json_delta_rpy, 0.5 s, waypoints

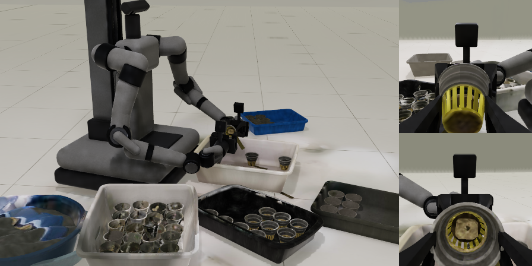R 383 37 251, 0 97 22, 100 0 0, 54. L 382 76 253, 2 -97 22, -100 -2 0, 40. Camera 890 -1644 893, -33 88 -34, 94 35 0

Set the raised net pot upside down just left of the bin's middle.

{"right": {"position": {"x": -0.3, "y": -0.9, "z": -1.1}, "rotation": {"roll": -0.1, "pitch": 0.1, "yaw": 0.1}, "grip": 0.77}, "left": {"position": {"x": -0.4, "y": -0.9, "z": -1.0}, "rotation": {"roll": 0.5, "pitch": -0.1, "yaw": 0.1}, "grip": 0.00}}
